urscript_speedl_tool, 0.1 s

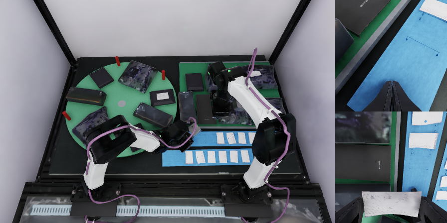R 192 808 474, -2 100 6, 3 6 -100, 56. L 92 949 415, 62 68 39, 52 0 -85, 0. Camera 965, -2 86 51, 100 2 0

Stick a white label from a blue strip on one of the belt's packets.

speedl(in_tool([-0.085, -0.123, -0.001, 0.04, -0.03, -0.11]), a=5) # right
rq_move(105) # right
speedl(in_tool([0.000, 0.000, 0.000, 0.00, 0.00, 0.00]), a=5) # left
rq_move(255) # left
